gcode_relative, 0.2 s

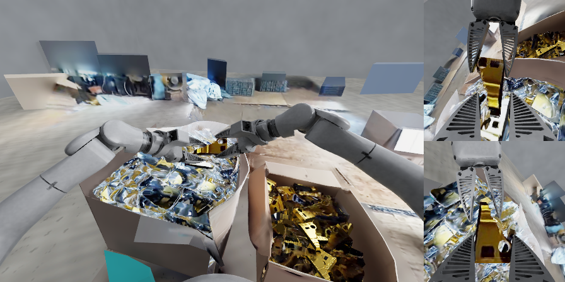R 631 -5 703, 48 67 -57, 76 0 65, 77. L 614 66 686, 56 -65 -52, -76 -15 -63, 62. Base. Camera 36 27 1073, 86 -1 -50, 0 -100 1

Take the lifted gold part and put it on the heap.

T1 G91 G1 X0.0 Y0.0 Z0.0 A0.0 B0.0 C0.0 S37.7
T2 G91 G1 X0.7 Y-0.5 Z1.2 A-0.1 B-0.1 C0.1 S62.0
